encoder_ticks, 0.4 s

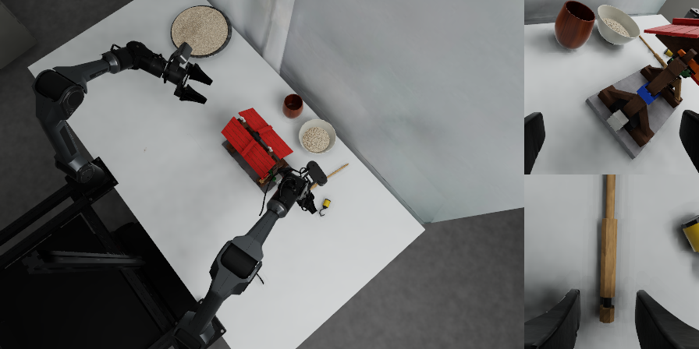R joints 15 135 -108 -8 56 25, 505 -186 41, 25 -4 -97, -11 -99 1, 39. L joints 19 114 -73 -74 63 90, 458 252 164, 47 -77 -44, -62 -64 47, 96. Camera 259 -277 1132, 16 20 -97, 77 -64 0
2221,3583,815,1952,2683,2327,39,2262,3340,1214,1204,2770,3066,96

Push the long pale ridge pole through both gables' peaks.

2221,3583,815,1952,2683,2327,38,2258,3334,1213,1203,2775,3066,97
